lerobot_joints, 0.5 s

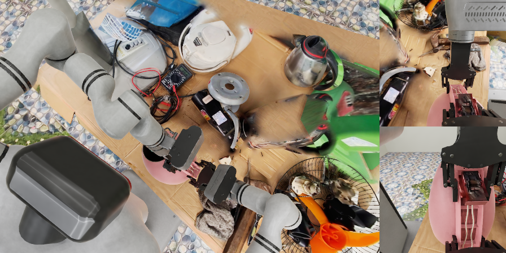R joints 8 105 -87 -81 -106 -94 84, 223 -130 120, -6 71 -70, 100 9 0, 44. L joints -79 -102 136 99 110 75 -195, 219 -83 205, 2 -33 -94, -100 -8 1, 43. Camera 158 -155 960, 20 14 -97, 57 -83 0
{"right_j1.pos": 8.5, "right_j2.pos": 105.5, "right_j3.pos": -87.2, "right_j4.pos": -80.9, "right_j5.pos": -105.6, "right_j6.pos": -94.2, "right_j7.pos": 84.3, "right_grip.pos": 68, "left_j1.pos": -78.7, "left_j2.pos": -101.7, "left_j3.pos": 135.6, "left_j4.pos": 99.3, "left_j5.pos": 110.3, "left_j6.pos": 74.6, "left_j7.pos": -195.3, "left_grip.pos": 68}

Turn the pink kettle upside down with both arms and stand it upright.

{"right_j1.pos": 10.8, "right_j2.pos": 103.1, "right_j3.pos": -86.3, "right_j4.pos": -88.8, "right_j5.pos": -105.6, "right_j6.pos": -97.8, "right_j7.pos": 93.3, "right_grip.pos": 0, "left_j1.pos": -75.7, "left_j2.pos": -97.0, "left_j3.pos": 133.4, "left_j4.pos": 105.1, "left_j5.pos": 109.6, "left_j6.pos": 74.5, "left_j7.pos": -195.8, "left_grip.pos": 0}
